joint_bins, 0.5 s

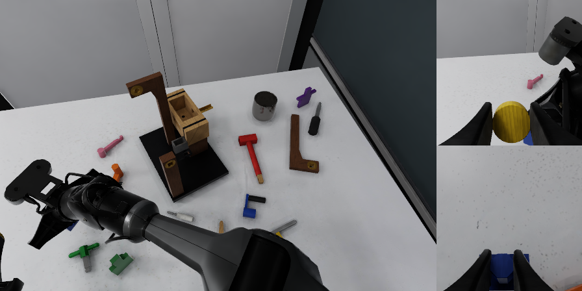R joints 54 135 -117 16 29 -11, 348 238 124, 35 62 -70, 85 -53 -5, 16. L joints 1 38 -9 21 -11 -28, 252 287 221, 98 -6 -21, -6 -100 -1, 30. Camera 81 -54 646, 57 -9 -81, -16 -99 0

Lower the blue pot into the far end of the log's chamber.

116 97 161 129 162 151 0 128 128 128 128 128 128 0
